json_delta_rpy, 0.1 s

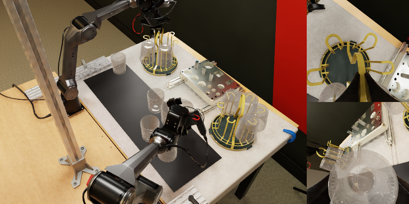R 285 -134 184, 75 53 -39, 1 -60 -80, 76. L 521 299 219, 48 3 -88, 54 -80 27, 5. Camera -220 -611 969, 41 54 -74, 79 -61 0

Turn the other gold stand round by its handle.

{"right": {"position": {"x": -0.8, "y": 20.1, "z": 7.7}, "rotation": {"roll": 7.0, "pitch": 1.1, "yaw": 2.6}, "grip": 0.34}, "left": {"position": {"x": 0.2, "y": -0.4, "z": 0.0}, "rotation": {"roll": -3.0, "pitch": 0.1, "yaw": 5.7}, "grip": 0.00}}
